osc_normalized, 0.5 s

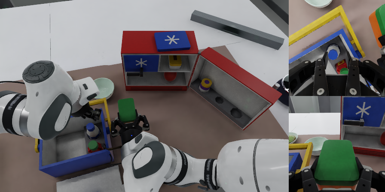R 493 -10 175, 95 -3 -30, -3 -100 0, 67. L 506 136 186, 15 -10 -98, -46 -89 2, 43. Camera 135 9 834, 54 -13 -83, -23 -97 0

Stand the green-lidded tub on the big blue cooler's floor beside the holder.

[0.000, -0.002, -0.003, 0.000, 0.000, 0.000, 0.39, 0.092, -0.316, 0.084, -0.012, 0.148, 0.264, -0.90]
